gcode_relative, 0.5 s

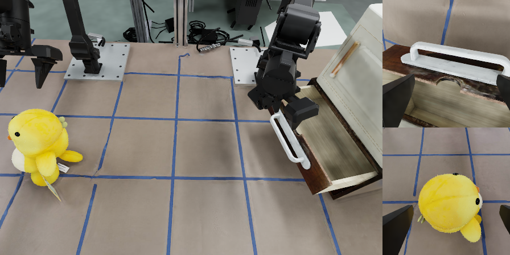R 353 -371 286, 74 1 -67, 2 -100 0, 86. L 378 309 232, 26 34 -90, -91 -22 -35, 81. Camera 728 45 690, -55 2 -83, -3 100 4

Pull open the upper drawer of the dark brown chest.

T1 G91 G1 X0.0 Y0.0 Z0.0 A0.0 B0.0 C0.0 S86.0
T2 G91 G1 X0.4 Y-2.5 Z0.5 A0.0 B-0.5 C-0.1 S86.0
